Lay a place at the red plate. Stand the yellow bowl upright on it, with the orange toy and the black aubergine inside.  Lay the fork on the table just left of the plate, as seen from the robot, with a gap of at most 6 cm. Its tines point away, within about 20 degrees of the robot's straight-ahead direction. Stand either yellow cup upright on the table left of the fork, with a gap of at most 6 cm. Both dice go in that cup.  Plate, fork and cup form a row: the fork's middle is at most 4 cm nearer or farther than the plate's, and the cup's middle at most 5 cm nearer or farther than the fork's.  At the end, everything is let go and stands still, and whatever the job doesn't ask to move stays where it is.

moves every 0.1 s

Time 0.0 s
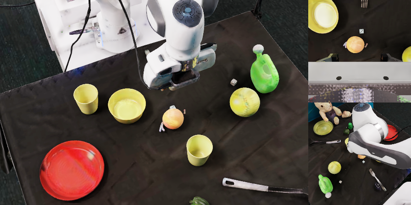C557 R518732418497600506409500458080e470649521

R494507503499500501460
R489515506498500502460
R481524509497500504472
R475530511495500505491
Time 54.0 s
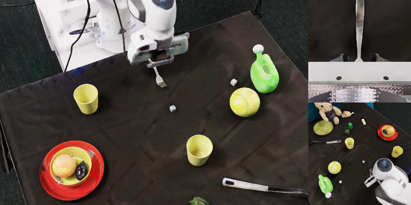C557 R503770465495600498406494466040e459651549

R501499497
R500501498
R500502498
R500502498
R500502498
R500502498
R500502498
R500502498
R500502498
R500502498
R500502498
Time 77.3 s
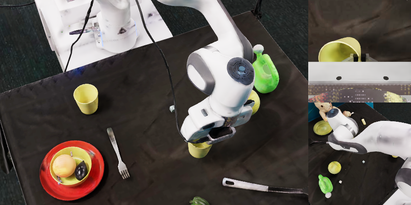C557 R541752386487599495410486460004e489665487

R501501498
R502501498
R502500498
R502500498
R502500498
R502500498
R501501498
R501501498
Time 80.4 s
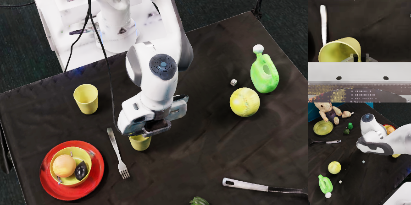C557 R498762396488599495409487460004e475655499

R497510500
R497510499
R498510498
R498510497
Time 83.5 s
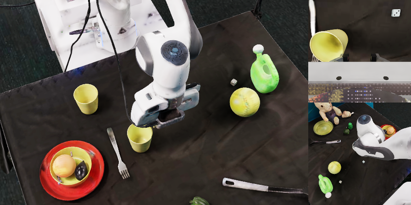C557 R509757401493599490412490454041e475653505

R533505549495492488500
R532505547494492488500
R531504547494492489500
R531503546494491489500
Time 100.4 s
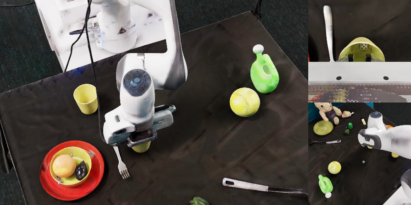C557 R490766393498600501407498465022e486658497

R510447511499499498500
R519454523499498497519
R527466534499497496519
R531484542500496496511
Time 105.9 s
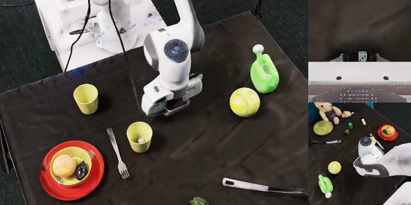C557 R515778425499600499413499452041e481653508

R504507500501499499494
R503507500501499499494
R503505500501500500488
R502502499500500500488
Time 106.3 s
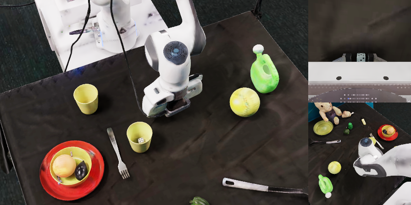C557 R516780426499600500413500451029e482653507

R502500498500500500488
R501498498500500499488
R500497498500500499488
R500498499500500500490
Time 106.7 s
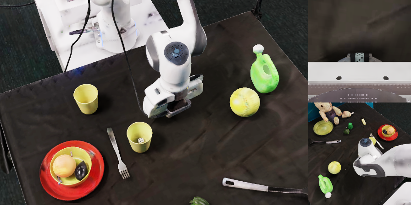C557 R516780425500600500413500451015e483653507

R499498500500501500491
R499499501500501500491
R498499501500501500495
R498499501500501500495
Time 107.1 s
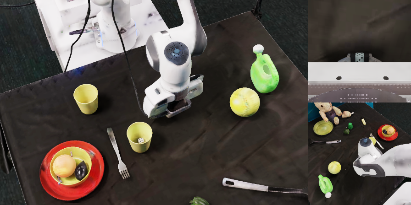C557 R516780425500600500413500451015e483653507

R499493501500501500494
R499486501500501500504
R499474501
R498462502
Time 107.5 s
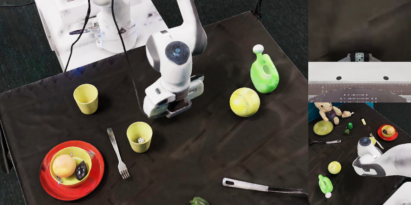C557 R516778424499600499413499451015e482653507

R498456504
R498454506
R497465508
R496477508
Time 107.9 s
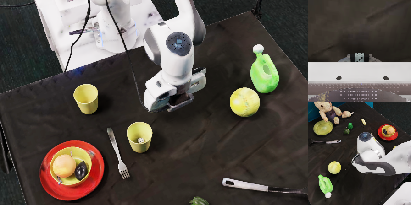C557 R517768424500600499413500451015e475651510

R496487507
R495494507
R495496507
R495496507
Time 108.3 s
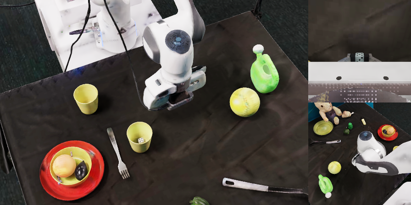C557 R517767424500600499413500451015e473651511

R496496507
R498496506
R499496505
R499497503
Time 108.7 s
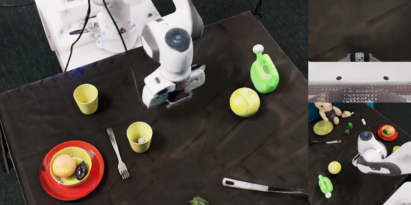C557 R516766425500600500413500451015e471650512

R500499502
hold
hold
R501501499
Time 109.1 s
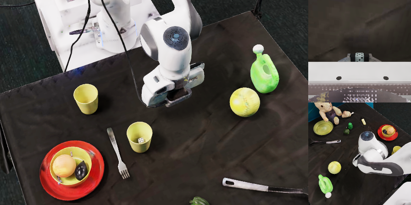C557 R516766426500600500413500451015e469650513

R501501498
R501501498
R501501498
R501501498
R501501498
R501501498
R495496490500501501500
R488491482500503501500
R480485472500505501500
R474480465500507501500
R478483470501506501500
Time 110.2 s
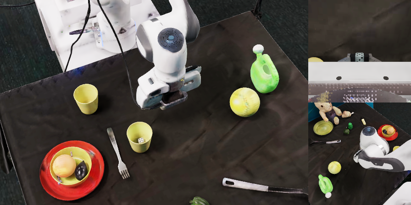C557 R511762420501600499410500456015e468650512

R477483469501506501500
R477484467501505501500
R482488473501504501500
R479488469501504501500
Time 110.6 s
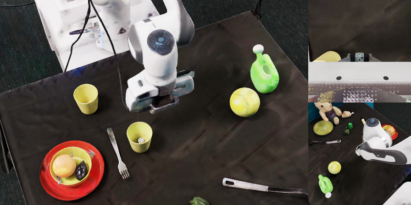C557 R505756413500600499407500462015e468650512

R478488466501505500500
R483492470501504500500
R480493466502505500500
R479495464502505500500
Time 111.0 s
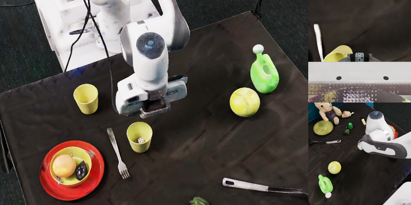C557 R499752406500600499405500468015e469651510

R476499459502506500500
R473503455501506501500
R479518463501505501500
R486529471502503501500
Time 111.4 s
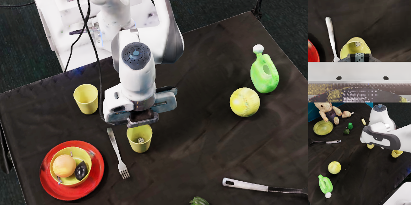C557 R491751397501600499403501475015e474652506

R495530481
R499531485
R502529487
R502526488
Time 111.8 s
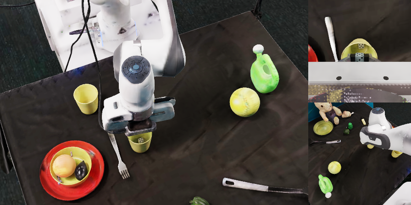C557 R490759396499600502403499477015e481655501

R501524489
R500521490
R500520490
R500518491
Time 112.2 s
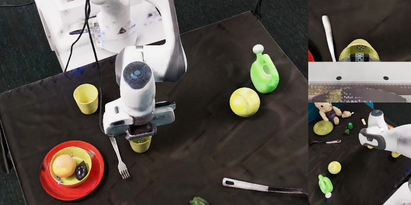C557 R490763395499600502403499477015e484656499

R500517491
R500517492
R500516492
R500516493
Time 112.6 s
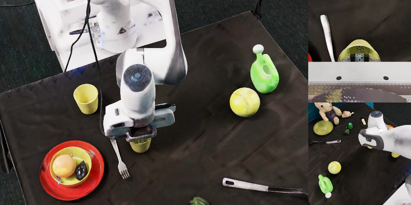C557 R490765395499600502403499477015e485657498

R500514493
R500512493
R500511493498498498514
R500510493498498498507
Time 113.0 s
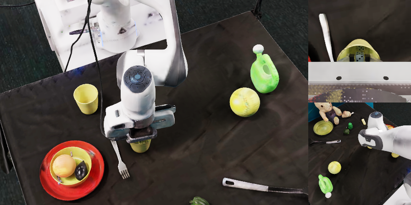C557 R490766394499600501403499476021e486658497

R499509494
R499507496
R500503498
R501500498
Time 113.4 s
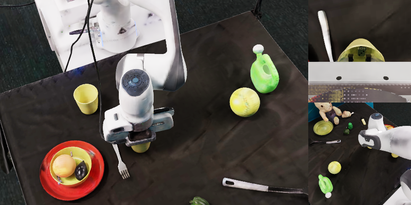C557 R490769393500600500403500475022e487659496

R502497499
R502496499
R501497499
R501498500
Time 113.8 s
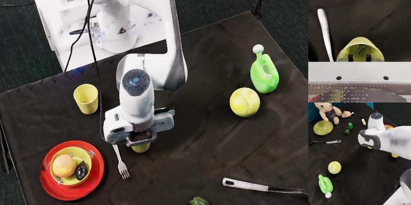C557 R490768393500600499403500475022e487659496

hold
R500499502
R500500502
R500500502
R500500502
R500500502
R500500502
R500500502
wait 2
R500489501
R500480501
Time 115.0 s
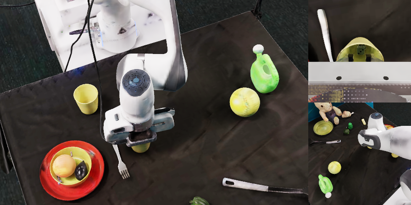C557 R490768393500600500403500475022e487659496

R500459501
R500441501
R499426505
R498419509
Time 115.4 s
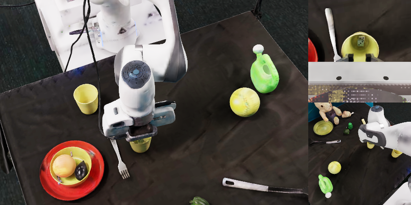C557 R491755392500600501403500474022e482656500

R492426521
R487435531
R485454536499501500540
R487471536499501500540
